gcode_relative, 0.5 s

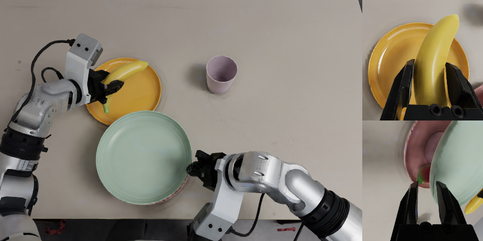R 204 -63 120, 14 53 -84, 22 81 55, 21. L 412 131 101, 62 -43 -66, -53 -85 6, 37. Camera 89 -42 685, 37 2 -93, 6 -100 0

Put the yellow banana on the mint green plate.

T1 G91 G1 X9.3 Y-45.4 Z13.5 A17.2 B4.0 C-8.0 S34.1
T2 G91 G1 X-81.0 Y-31.7 Z53.0 A-0.5 B0.0 C-22.4 S22.3
